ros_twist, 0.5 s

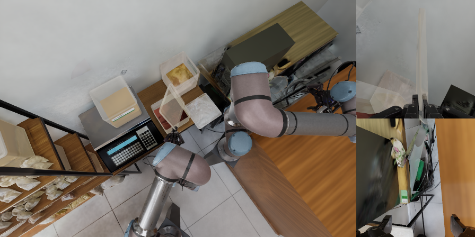R -143 -684 378, 40 -9 -91, -82 41 -40, 88. L 329 -193 216, 50 -86 12, -79 -40 47, 8. Camera 161 5 1268, 17 -23 -96, -80 -60 0

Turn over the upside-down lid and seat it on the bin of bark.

right_twist: {linear: {x: 0.000, y: 0.000, z: 0.000}, angular: {x: 0.00, y: 0.00, z: 0.00}}
right_gripper: {position: 0.088}
left_twist: {linear: {x: 0.004, y: 0.015, z: 0.004}, angular: {x: 0.36, y: -0.57, z: 0.22}}
left_gripper: {position: 0.000}
